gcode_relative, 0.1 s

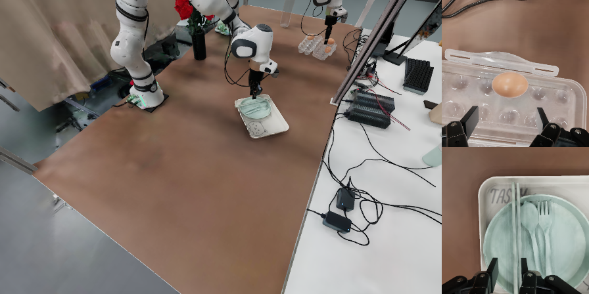R 553 -269 79, -1 0 -100, 72 -70 -1, 32. L 788 548 81, 20 -6 -98, 7 -99 8, 74. Camera 821 -1098 778, -29 50 -82, 87 49 -2

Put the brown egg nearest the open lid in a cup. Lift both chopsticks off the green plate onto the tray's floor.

T1 G91 G1 X0.4 Y0.0 Z-0.2 A0.0 B0.0 C0.0 S31.9
T2 G91 G1 X2.1 Y-1.5 Z-0.5 A0.1 B-0.2 C-0.7 S74.9
